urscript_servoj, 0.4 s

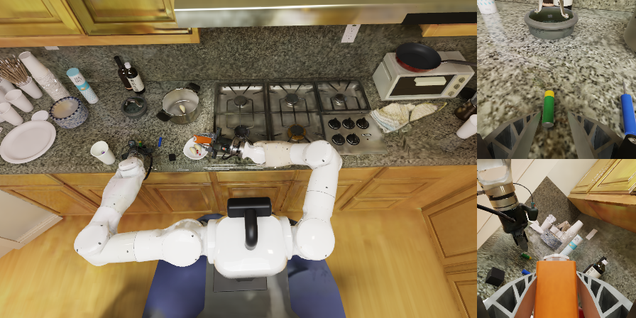R joints 9 -72 -41 -87 48 -37 -23, 487 214 143, 25 97 4, 71 -21 67, 34. L joints 147 -5 -130 -99 -97 17 22, 521 537 27, 79 22 -57, 27 -96 0, 28. Camera -160 18 1092, 49 1 -87, 0 -100 -2
servoj([0.1607, -1.2546, -0.7225, -1.5180, 0.8437, -0.6476, -0.3942]) # right
rq_move(153) # right
servoj([2.5587, -0.0836, -2.2706, -1.7343, -1.6877, 0.3040, 0.3767]) # left
rq_move(170) # left

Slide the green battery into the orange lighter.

rq_move(193) # right
servoj([2.6076, 0.0094, -2.2006, -1.6424, -1.7309, 0.1912, 0.3250]) # left
rq_move(178) # left
